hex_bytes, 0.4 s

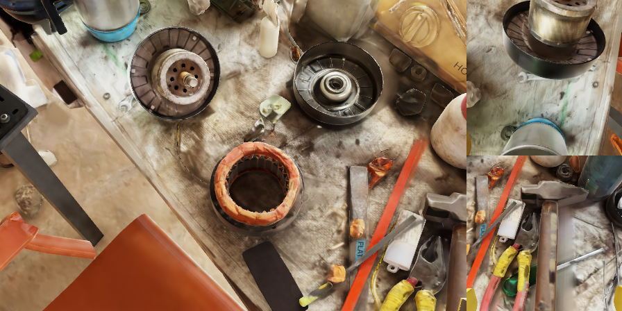R 252 480 68, 13 77 62, 98 -3 -17, 81. L -140 495 488, 22 95 -22, -67 -1 -74, 94. Camera 693, -1 90 43, 100 1 0

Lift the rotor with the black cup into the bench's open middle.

79A39E99487287775C4209257F391A6F27E5A59000
